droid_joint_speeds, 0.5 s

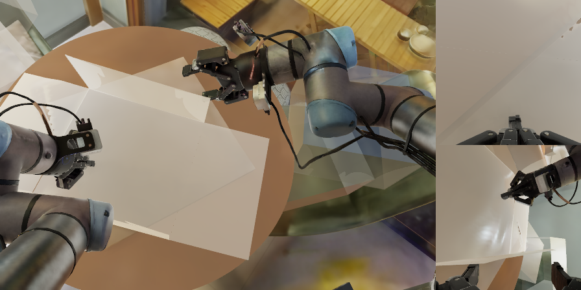R joints 70 -81 118 -134 -34 9, 586 -140 214, 35 76 -55, 24 50 83, 87. L joints 65 -68 121 -162 -104 94, 551 116 44, 19 -37 -91, 82 -46 35, 0. Camera 217 52 751, 36 -31 -88, -36 -91 18

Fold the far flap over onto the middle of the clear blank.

[0.07, -0.03, 0.10, -0.12, -0.09, 0.10, 0.00, 0.00, 0.00, 0.00, 0.00, 0.00, 0.00, 1.00]
